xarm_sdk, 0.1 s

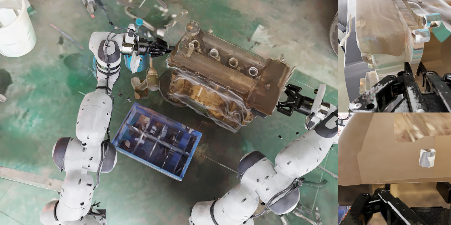R 504 -543 490, 49 85 -18, 87 -50 1, 71. L 701 -100 517, 0 -99 -16, 8 16 -98, 15. Camera 6 9 1534, 36 -8 -93, -3 -100 8
right.set_servo_cartesian([503.9, -542.6, 490.2, 177.8, -79.9, 62.2])
right.set_gripper_position(691)
left.set_servo_cartesian([701.0, -100.3, 516.7, -99.2, 4.6, 179.5])
left.set_gripper_position(148)

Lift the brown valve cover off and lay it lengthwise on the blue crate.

right.set_servo_cartesian([504.0, -542.5, 494.3, 177.9, -79.9, 62.1])
right.set_gripper_position(696)
left.set_servo_cartesian([699.9, -100.7, 520.2, -99.1, 4.6, 179.5])
left.set_gripper_position(1)
